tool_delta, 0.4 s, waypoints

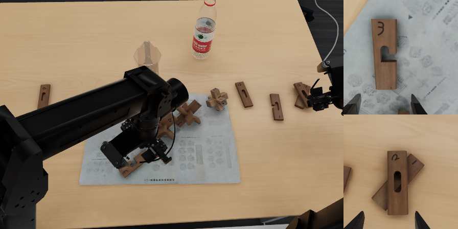R 437 633 396, -12 85 51, 97 0 23, 45. L -54 646 239, -11 99 -10, -65 0 76, 45. Camera 704, 3 88 47, 100 -3 0

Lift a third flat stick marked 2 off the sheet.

R481508547502500499501 L489497543500499500501
